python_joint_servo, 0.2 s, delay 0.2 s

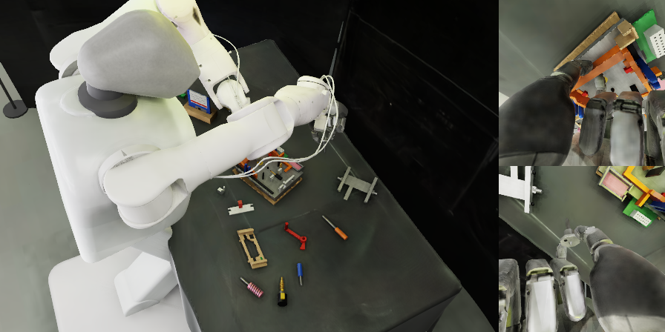R joints 104 5 -52 45 -56 26 -17, 599 -46 115, -9 -34 -94, -100 -1 10, 26, tips -48 -79 197, -46 -112 198, -27 -77 97, -8 -79 92, 11 -86 81. L joints 111 -20 -61 96 -111 -24 -1, 397 49 51, 20 -1 -98, 36 -93 8, 13, tips -44 82 192, -45 103 191, -27 78 98, -5 79 94, 13 85 84. Camera -59 -776 1223, 29 53 -80, 89 -46 1
right.servo_j([1.813, 0.083, -0.913, 0.779, -0.982, 0.446, -0.294])
right.gripper.move(0.026)
right.move_thumb(-0.048, -0.079, 0.197)
right.move_index(-0.046, -0.112, 0.198)
right.move_middle(-0.027, -0.077, 0.097)
right.move_ring(-0.008, -0.079, 0.092)
right.move_little(0.011, -0.086, 0.081)
left.servo_j([1.946, -0.352, -1.061, 1.668, -1.939, -0.416, -0.014])
left.gripper.move(0.013)
left.move_thumb(-0.044, 0.082, 0.192)
left.move_index(-0.045, 0.103, 0.191)
left.move_middle(-0.027, 0.078, 0.098)
left.move_ring(-0.005, 0.079, 0.094)
left.move_little(0.013, 0.085, 0.084)

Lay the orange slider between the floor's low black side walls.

right.gripper.move(0.000)
right.move_thumb(-0.049, -0.079, 0.197)
right.move_index(-0.046, -0.113, 0.198)
left.servo_j([1.949, -0.359, -1.066, 1.674, -1.944, -0.420, -0.014])
left.gripper.move(0.000)
left.move_index(-0.045, 0.104, 0.192)
